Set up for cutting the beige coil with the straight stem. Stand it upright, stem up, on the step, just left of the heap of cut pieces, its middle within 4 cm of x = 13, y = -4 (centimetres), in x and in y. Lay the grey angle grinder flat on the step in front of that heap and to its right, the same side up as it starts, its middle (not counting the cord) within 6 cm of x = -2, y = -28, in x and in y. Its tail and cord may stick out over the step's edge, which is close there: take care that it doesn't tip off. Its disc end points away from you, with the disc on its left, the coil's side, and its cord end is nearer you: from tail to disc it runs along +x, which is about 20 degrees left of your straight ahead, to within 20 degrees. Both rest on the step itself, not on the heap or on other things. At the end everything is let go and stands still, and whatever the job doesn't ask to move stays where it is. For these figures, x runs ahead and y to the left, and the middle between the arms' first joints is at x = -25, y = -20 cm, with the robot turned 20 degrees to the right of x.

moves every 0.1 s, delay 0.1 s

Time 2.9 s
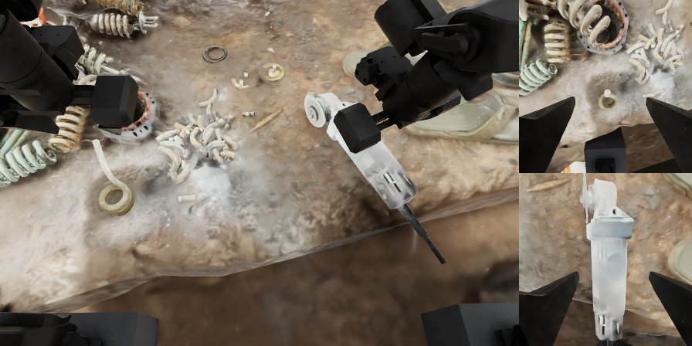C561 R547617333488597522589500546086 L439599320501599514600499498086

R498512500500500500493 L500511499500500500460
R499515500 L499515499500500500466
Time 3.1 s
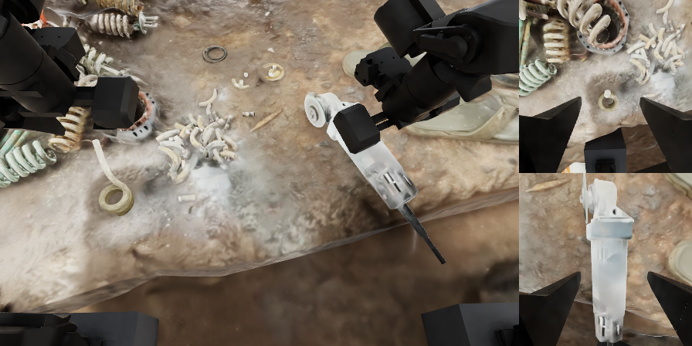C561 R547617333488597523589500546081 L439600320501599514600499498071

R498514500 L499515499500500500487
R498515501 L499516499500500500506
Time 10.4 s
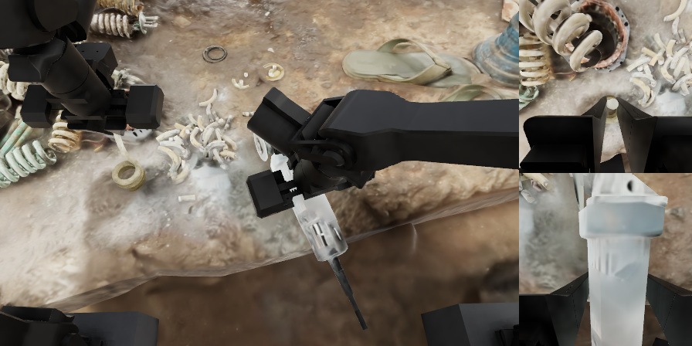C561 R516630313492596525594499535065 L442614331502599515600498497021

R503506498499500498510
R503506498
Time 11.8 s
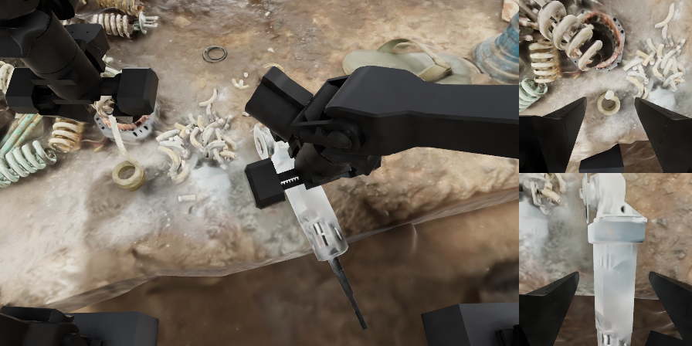C561 R516622313493597525594498535085 L442606331502599514600498497058

R499490500 L500490499
R499489500 L500489500500500500528
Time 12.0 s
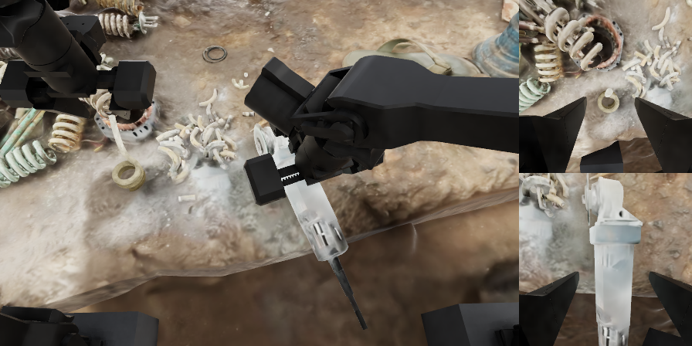C561 R516620313493597525594498535085 L442604331502599514600498497058

R500487500 L500487500500500500528
R500485500 L500484501500500500515
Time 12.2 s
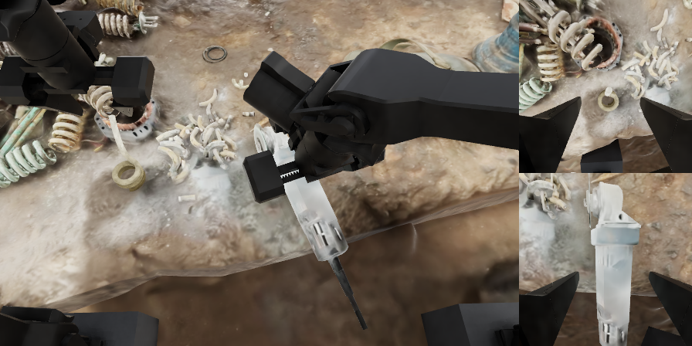C561 R516618313493597525594498535085 L442601331502599514600498497080

R500488500 L500488500
R500493500 L500494500
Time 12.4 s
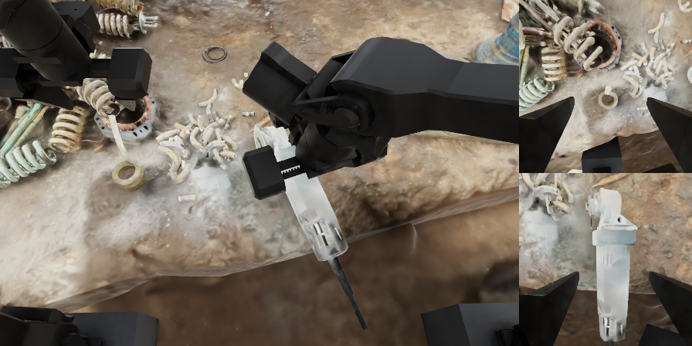C561 R516615313493597525594498535085 L442598331502599514600498497087

R500498500
hold
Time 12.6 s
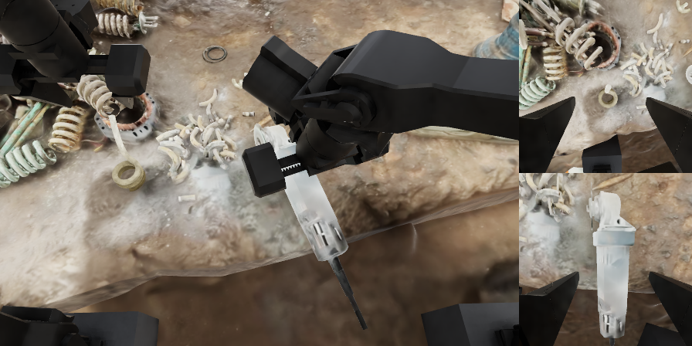C561 R516614313493596525594498535085 L442597330502599514600498497086

hold
hold
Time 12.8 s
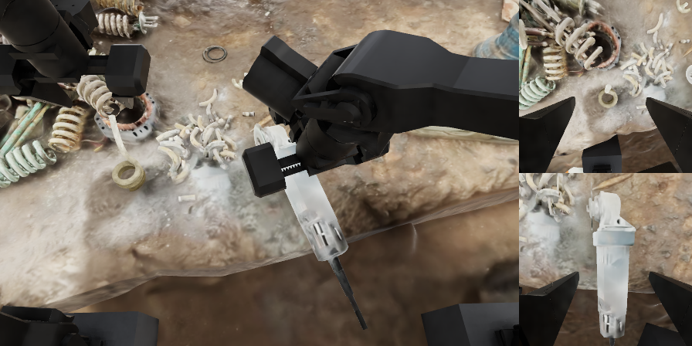C561 R516614313493596525594498535085 L442597330502599514600498497086

hold
hold
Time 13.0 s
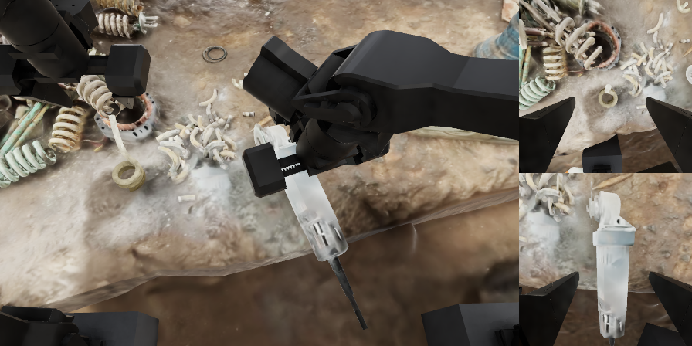C561 R516614313493597525594498535085 L442597330502599514600498497086

hold
hold
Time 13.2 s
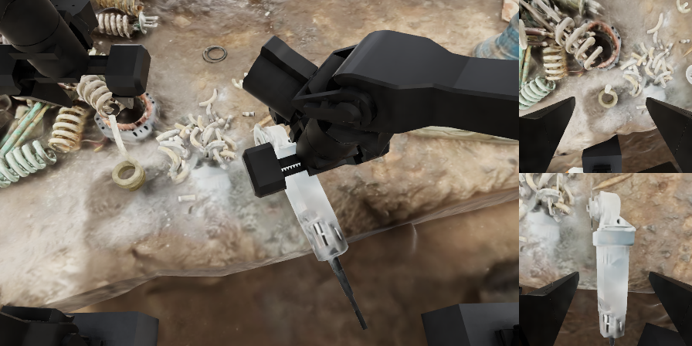C561 R516614313493596525594498535085 L442597330502599514600498497086

hold
hold
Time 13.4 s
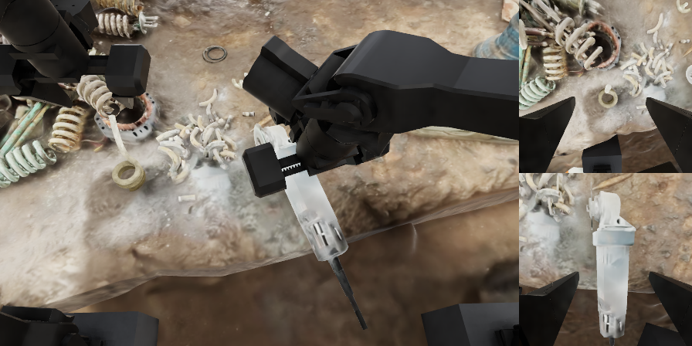C561 R516614313493597525594498535085 L442597330502599514600498497086

hold
hold
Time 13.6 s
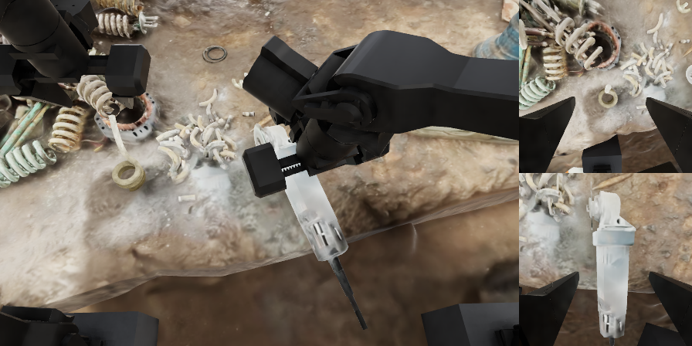C561 R516614313493597525594498535085 L442597330502599514600498497086

hold
hold
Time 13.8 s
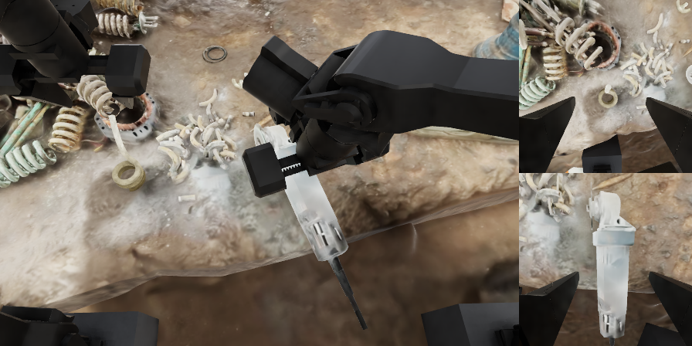C561 R516614313493596525594498535085 L442597330502599514600498497086

done
